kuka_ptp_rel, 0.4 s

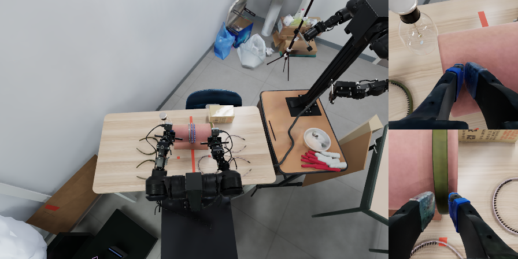R joints 3 15 -16 110 10 -21 -57, 352 -137 187, 77 0 -64, -1 -100 -1, 12. L joints -14 -12 10 103 -12 0 60, 394 116 213, 78 -17 -60, -21 -98 0, 1. Camera -179 3 1316, 46 -2 -89, -6 -100 -1

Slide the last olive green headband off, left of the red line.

R: PTP_REL {A1 -11.03, A2 3.95, A3 10.40, A4 6.64, A5 10.32, A6 2.72, A7 2.72}
R: GRIP(0.0)
L: PTP_REL {A1 -0.14, A2 -0.03, A3 -0.10, A4 -0.14, A5 -0.16, A6 -0.09, A7 0.06}
L: GRIP(2.0)
